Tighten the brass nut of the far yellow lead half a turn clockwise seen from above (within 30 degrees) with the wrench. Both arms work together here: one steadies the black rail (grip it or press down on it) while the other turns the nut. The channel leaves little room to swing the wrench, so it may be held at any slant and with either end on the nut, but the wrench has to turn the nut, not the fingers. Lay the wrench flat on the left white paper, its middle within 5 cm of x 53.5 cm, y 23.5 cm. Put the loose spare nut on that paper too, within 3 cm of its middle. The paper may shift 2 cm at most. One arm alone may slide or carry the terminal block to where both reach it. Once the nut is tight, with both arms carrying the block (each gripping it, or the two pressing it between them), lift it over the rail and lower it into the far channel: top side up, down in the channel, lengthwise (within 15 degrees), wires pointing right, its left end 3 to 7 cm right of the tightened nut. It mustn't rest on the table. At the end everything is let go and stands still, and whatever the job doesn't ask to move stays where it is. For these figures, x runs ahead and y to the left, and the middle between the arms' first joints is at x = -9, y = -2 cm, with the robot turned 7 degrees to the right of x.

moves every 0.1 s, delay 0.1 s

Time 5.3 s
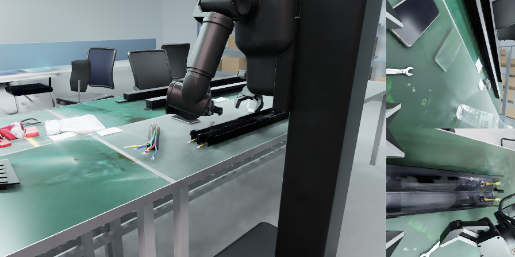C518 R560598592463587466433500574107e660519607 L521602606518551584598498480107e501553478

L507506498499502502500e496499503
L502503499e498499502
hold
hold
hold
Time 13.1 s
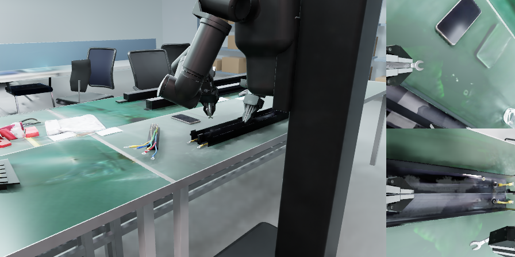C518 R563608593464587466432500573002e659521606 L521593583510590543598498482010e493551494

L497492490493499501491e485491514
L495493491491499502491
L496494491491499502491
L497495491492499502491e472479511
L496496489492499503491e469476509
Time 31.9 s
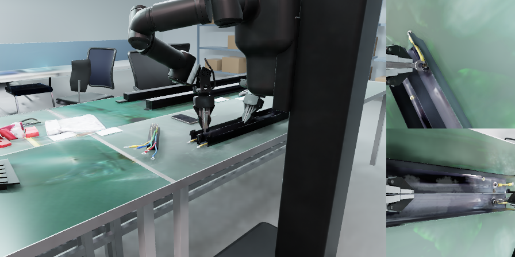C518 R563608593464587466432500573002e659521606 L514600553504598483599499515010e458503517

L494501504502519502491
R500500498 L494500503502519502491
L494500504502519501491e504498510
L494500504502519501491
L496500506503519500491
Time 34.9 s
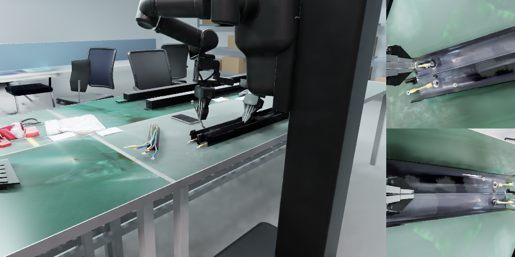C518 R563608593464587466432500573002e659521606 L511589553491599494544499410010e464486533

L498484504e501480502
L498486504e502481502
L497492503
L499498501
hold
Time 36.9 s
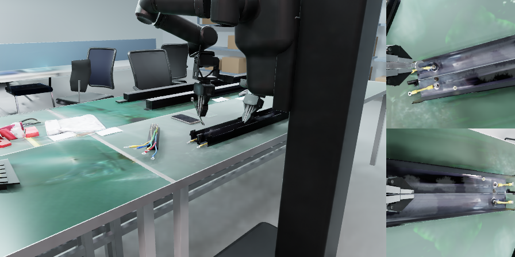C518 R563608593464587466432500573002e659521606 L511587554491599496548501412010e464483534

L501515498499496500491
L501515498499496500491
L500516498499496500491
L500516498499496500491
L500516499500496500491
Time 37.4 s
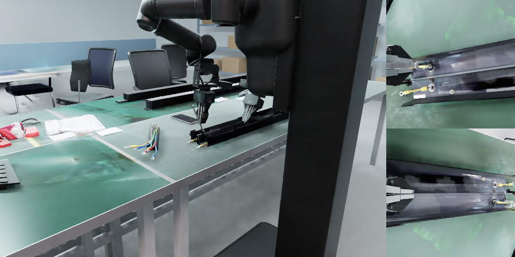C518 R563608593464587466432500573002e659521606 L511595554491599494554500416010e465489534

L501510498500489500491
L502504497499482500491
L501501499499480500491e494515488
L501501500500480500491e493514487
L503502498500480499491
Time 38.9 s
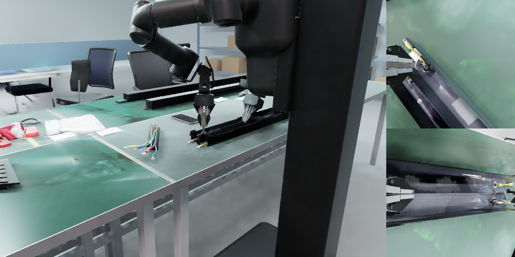C518 R563608593464587466432500573002e659521606 L514598553499599485600501497010e459500521

L503500500499480499491
L502502499499489499491e498510488
L501504498499497500491
L501505501
L500506502
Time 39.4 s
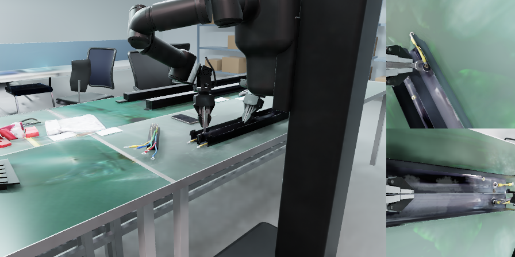C518 R563608593464587466432500573002e659521606 L514598553503599483598500518010e458503516

L500504504
L499504504
L497502503
L496501501
L495501500
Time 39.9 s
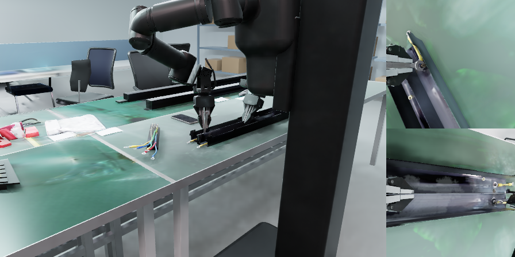C518 R563608593464587466432500573002e659521606 L515600554503598483598500518010e458504517

L495501500
L495501501501506500491
L494501501502512501491
L495501502502515501491
L495501502501515501491
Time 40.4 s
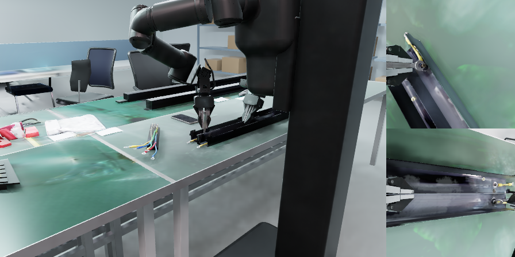C518 R563608593464587466432500573002e659521606 L514600553502599484600499506010e459503519

L495501502501514501491
L495501502502514501491
L496500501501508501491
L497500499
L499500499
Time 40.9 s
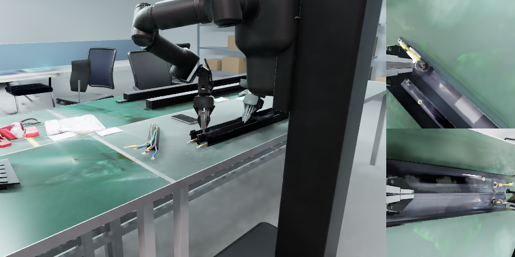C518 R563608593464587466432500573002e659521606 L514600553499599485599499485010e460501523

L500500498
L500494498
L499488499
L499485501
L499484502
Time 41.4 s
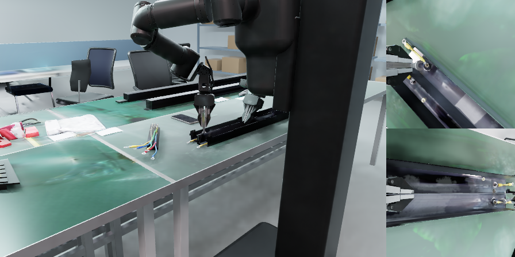C518 R563608593464587466432500573002e659521606 L514597552498599485599500485010e459500522

L499485501
L499488501
L499487501
L500486501
L499485501
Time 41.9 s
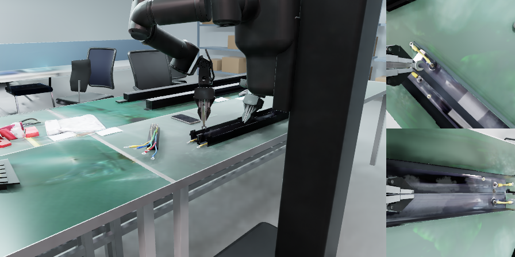C518 R563608593464587466432500573002e659521606 L514590552498599485599500485010e458495521

L499485501
L499484501
L499487501
L499494501
L500498501
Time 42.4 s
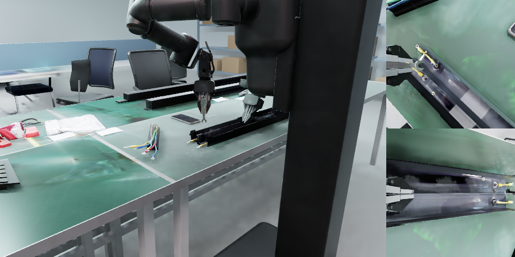C518 R563608593464587466432500573002e659521606 L514583553498599485599500485010e457491521

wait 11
L499501503501499500491e500501500
L499505511503496499491e500503498
L497511524506492497491e499507497
L494516536509487495491e499511495
L489519547512484494491e499513493
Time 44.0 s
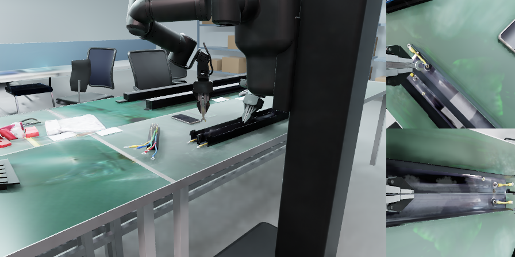C518 R563608593464587466432500573002e659521606 L513586560502600492600497493010e457493519

L482521555514482494491e499516492
L472521562516480493491e499518490
L460521566519479493491e499520488
L446519567522480495491e500521486
L435516562523481497491e500522485
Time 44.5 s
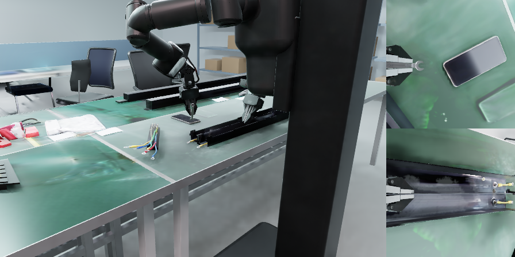C518 R563608593464587466432500573002e659521606 L498595591511596526596483523010e457501514

L424512554524483499491e501522484
L415509543524486501491e502521482
L409506528524489504491e502521481
L409504513522492507491e503520480
L413504497518496509491e504519481
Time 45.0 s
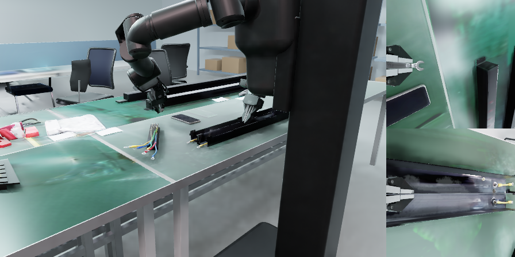C518 R563608593464587466432500573002e659521606 L457598614498574567590472533010e457511506

L420504484515500511491e504518481
L428504472513502513491e504516480
L441507463509505513491e504514481
L453510458505507512491e504513483
L463511456502508511491e504511484
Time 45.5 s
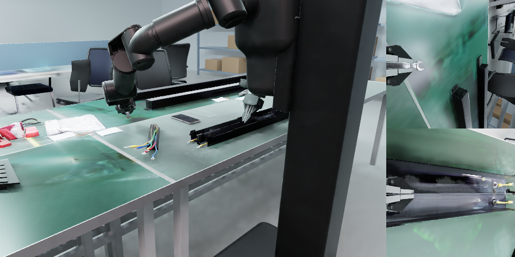C518 R563608593464587466432500573002e659521606 L422598603490553584596485521010e460519497

L473512456500508510491e504509485
L480512459498508508491e504508487
L487512465497507506491e503506490
L491509473498504504491e502504493
L496506483499503502491e502503496
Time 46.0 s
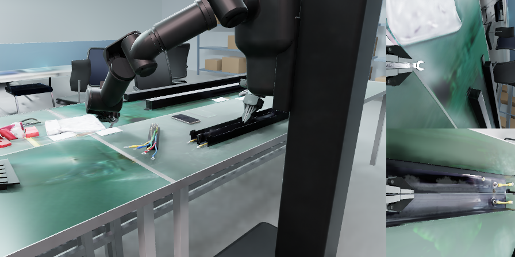C518 R563608593464587466432500573002e659521606 L411603584494553585600499507010e461522490

L499504492e501502499
L500503497
L501502499
L502502500
L502502500
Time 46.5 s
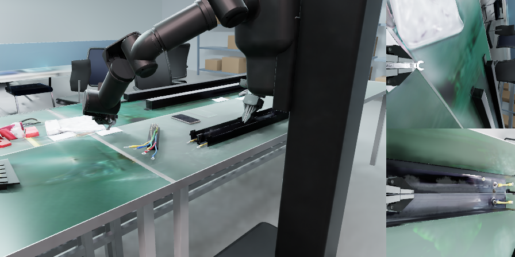C518 R563608593464587466432500573002e659521606 L410604581495553585600501505010e462523490

L502502500
L501502500
hold
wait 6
L501504500
L500508500
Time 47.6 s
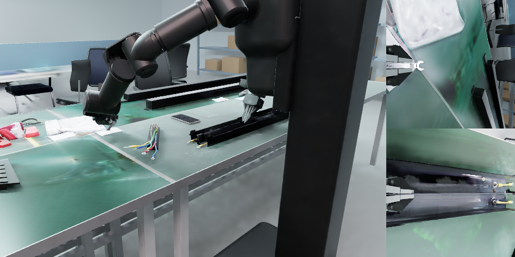C518 R563608593464587466432500573002e659521606 L410604581495553584600500505010e462523490

L500511500
L499509500
L499507500
L499506500
L499505500
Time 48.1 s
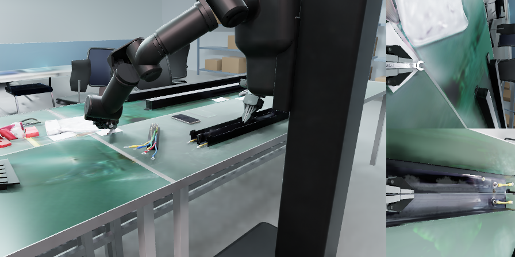C518 R563608593464587466432500573002e659521606 L410609581496554584600500505010e465527494

L499504500
L499502500500500500514
L499500501500500500511
L499500500500499500509
hold
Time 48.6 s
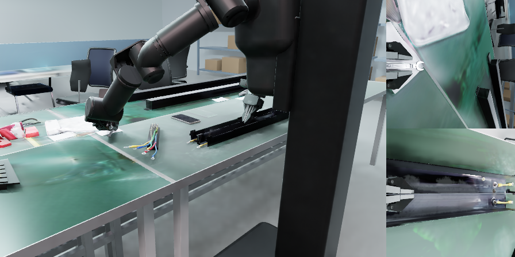C518 R563608593464587466432500573002e659521606 L410610581496553584600500505019e466529496

hold
hold
hold
L499494499
L500488500
L499489501
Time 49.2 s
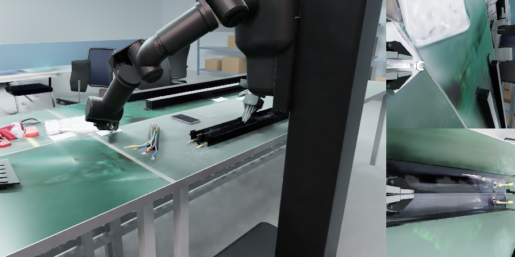C518 R563608593464587466432500573002e659521606 L410609580495554584600500506020e465527494

L501489500
L502489496
L499485494
L500485495
L500489497
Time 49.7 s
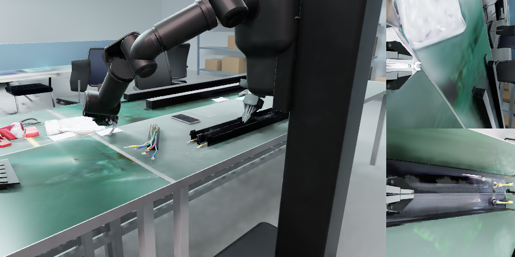C518 R563608593464587466432500573002e659521606 L410604578495554584600500506020e461522487

L500494499
L501498501
hold
hold
hold
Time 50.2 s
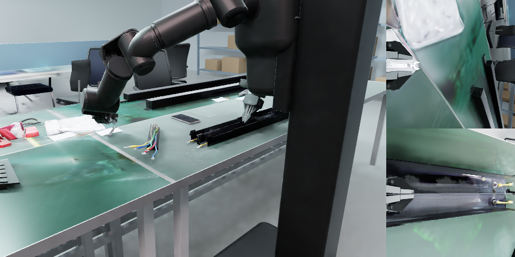C518 R563608593464587466432500573002e659521606 L411602578495553584600500506020e460520485

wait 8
L507501505500503500500e500500502
L529502517499510500500e500500507
L560502534498519500500e499499513
L591501545498528499500e499498520
L615498546497537500500e499496527
L631496536496543503500e499493531
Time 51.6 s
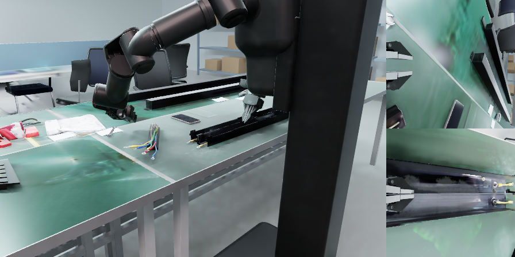C518 R563608593464587466432500573002e659521606 L438603591522557579596500473020e460519491

L639493522497547506500e499490534
L640493501497551509500e500487537
L630494479497553512500e501484538
L612495461498553514500e502481538
L591498447499552517500e503478537
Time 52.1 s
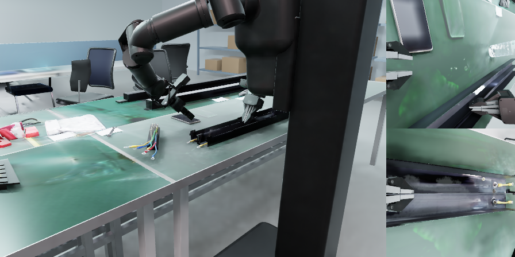C518 R563608593464587466432500573002e659521606 L505601594564570532538507408020e459513508

L569500440501549518500e504476535
L547500437502546518500e506475532
L528501439502542518500e507475529
L514500446503537516500e507476526
L505499454503532514500e507478522
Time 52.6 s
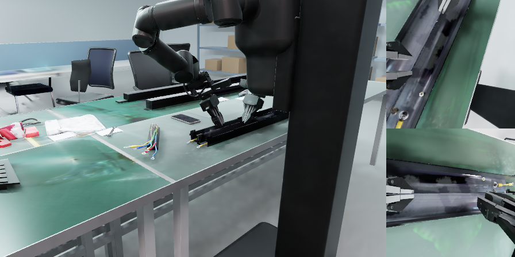C518 R563608593464587466432500573002e659521606 L532602565543589486455507411020e461502524

L499498464502526512500e507482517
L497498474502519508500e505487512
L498498485501511504500e503491507
L499499494500504502500e502496503
hold
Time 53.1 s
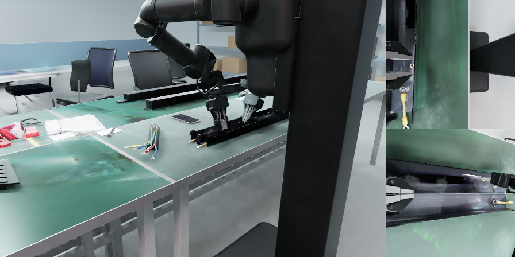C518 R563608593464587466432500573002e659521606 L532601552522595477426501432020e464495531

hold
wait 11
L499504500506500505500
L499507501512500510500
L503508497512500510500
L503510497511500510500e506518502
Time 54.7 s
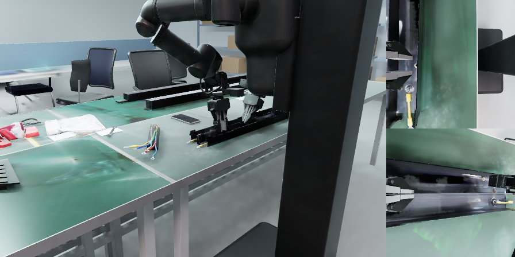C518 R563608593464587466432500573002e659521606 L531603553511599489426500432020e465495533

L503513495508501507500e505523499
L505514493505500504500
L502514496502500502500
L503514496
L500511499e498516490
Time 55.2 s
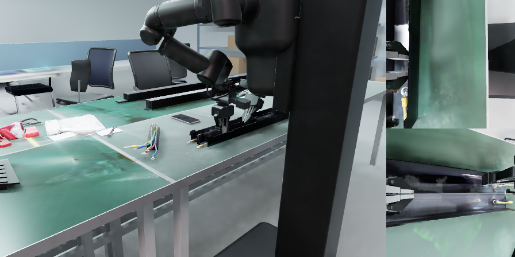C518 R563608593464587466432500573002e659521606 L532609552500600500426500433020e468503534

L501508499e496517487
L501506499
L501504501
L500503501
L501503500e498509492
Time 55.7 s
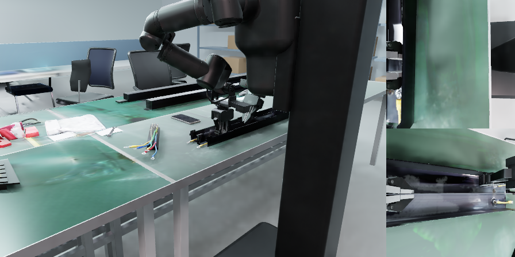C518 R563608593464587466432500573002e659521606 L532612552500600500426500433020e467507531

L501503500e498511490
L501503499
L501503500500499500487
L500503499500499500486
L501502500500499500491
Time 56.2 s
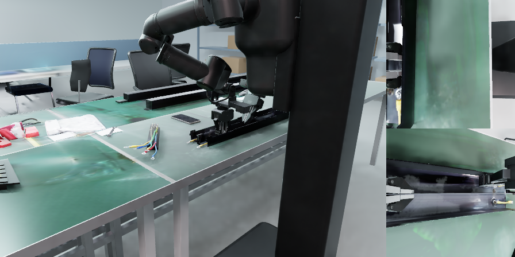C518 R563608593464587466432500573002e659521606 L532612552500600500426500433012e467509529

L500500499
hold
hold
L499494499
L499488500
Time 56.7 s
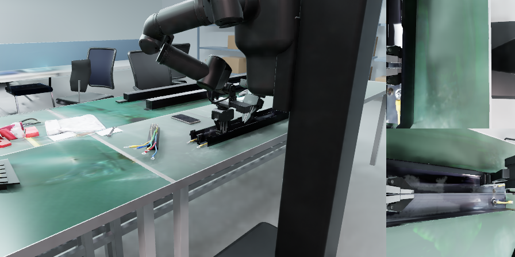C518 R563608593464587466432500573002e659521606 L532612552500600500426500433008e466509529

L500485502
L500488502e494499492
L500488501e494499491
L502487500
L502485501
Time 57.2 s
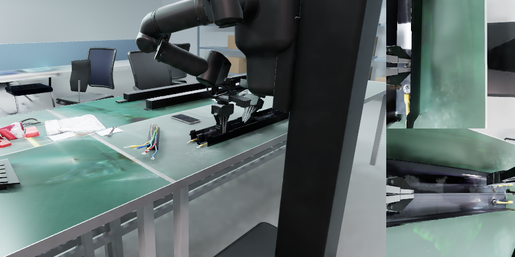C518 R563608593464587466432500573002e659521606 L532606552500600499426499433008e464507527

L499485502
L499485502
L500488502
L500494502
hold
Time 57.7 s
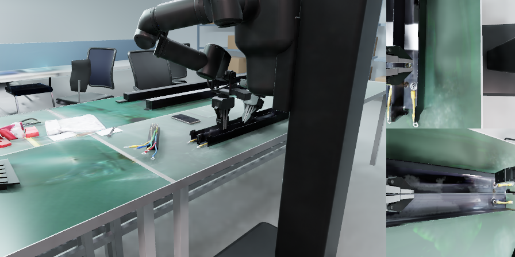C518 R563608593464587466432500573002e659521606 L532599552500600500426500433008e463504526

hold
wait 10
L499501504501499499500e499500499
L495501516502495499500e499502498
L488502532503489500500e500504497
L483503548505483500500e501507497
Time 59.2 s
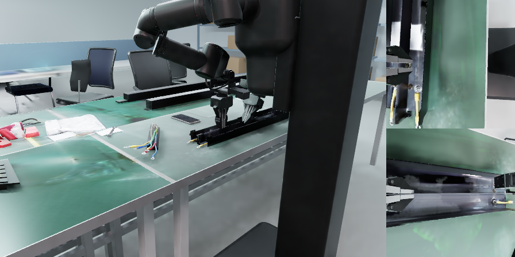C518 R563608593464587466432500573002e659521606 L530599556501600502430502429008e462504525

L474502560506478499500e501510495
L464499569507473498500e500510493
L452496573508468497500e500511492
L439493573508463496500e499512490
L424491567508460494500e499512489
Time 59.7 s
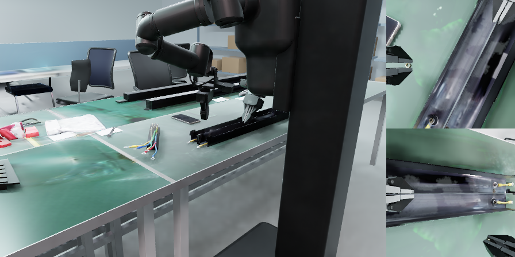C518 R563608593464587466432500573002e659521606 L511598588500599513469513406008e462509522

L412489557507457492500e499511487
L400490542506455492500e499512486
L394492526506454491500e499511486
L392496507506453489500e498511485
L393500490505454488500e498510484
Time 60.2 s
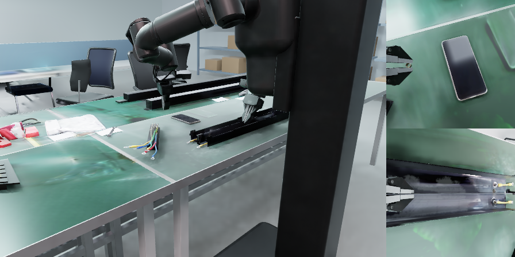C518 R563608593464587466432500573002e659521606 L463593609499597526547523415008e462514516

L399506473504456487500e499509485
L409510461503458487500e499508485
L421514453502461488500e499507486
L436515450502465489500e499507487
L450515451502470490500e499506487
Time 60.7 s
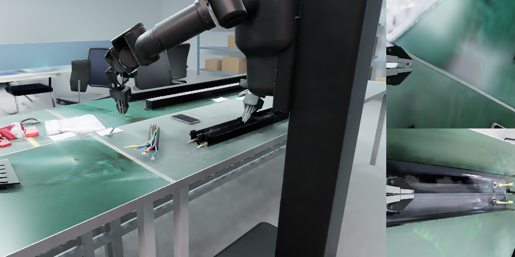C518 R563608593464587466432500573002e659521606 L418596592498595532595511472008e461517509

L463515457502476491500e499505489
L475512466501483493500e500503493
L487509479500490496500e500502496
L496505491500496498500e500502498
L501503497
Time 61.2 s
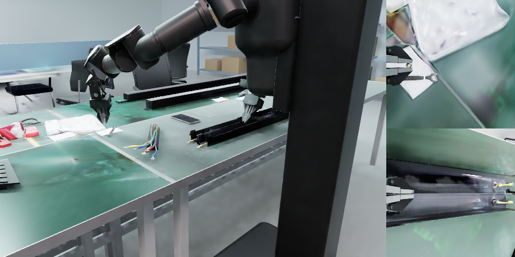C518 R563608593464587466432500573002e659521606 L404600576498594535600501504008e461519505

L501503498
L501503498
L501503498
L501503498
L501502499
hold
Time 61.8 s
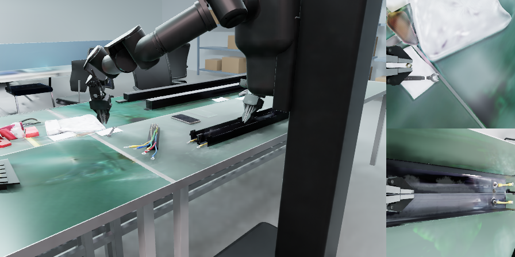C518 R563608593464587466432500573002e659521605 L404601575498594535600500505008e461519505

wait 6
R501500499500500500528 L500505500
R501500499500500500528 L500511500
R501501502501500500521 L501514499
R501501504502500500506 L500514499
R501498504 L500513499
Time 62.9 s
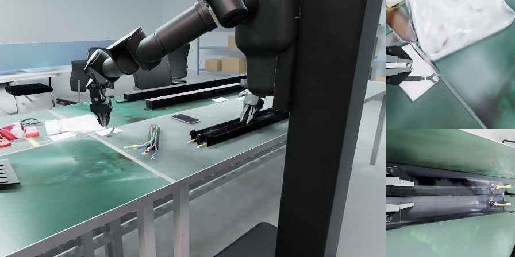C518 R563607591463586465432501573029e660521605 L404605576499594535600500504008e462520507

R501495503 L500512500
R500492503 L500511499
R500492502 L500509499
R501493502 L499507499
R501493501 L499506500
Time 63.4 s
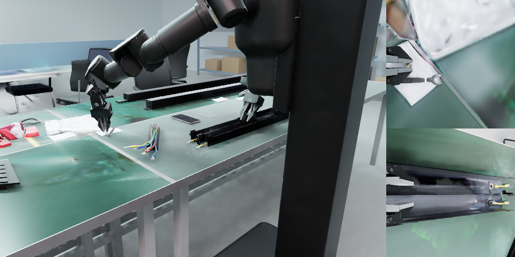C518 R563605592463587466432500573030e660520606 L404610575499594535600500505008e464521510

R501493502 L499503500499500501508
R500492502 L499500501500500501508
R500494502 L500495501500500501506
R501495501 L501492500
R501496501 L499490500
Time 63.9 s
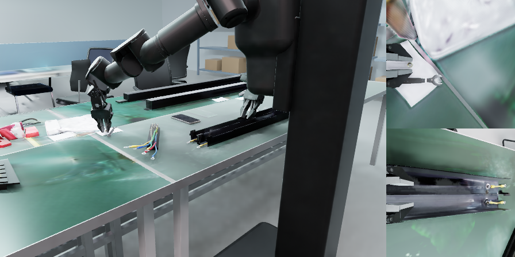C518 R563601592463587466432500573030e661518607 L404611575498594534600501505014e464522511

R500497502 L499492500
R500498502 L499492501500500500525
R501498502 L499492501500500500525
R501498501 L499491501501500500517
L499491501
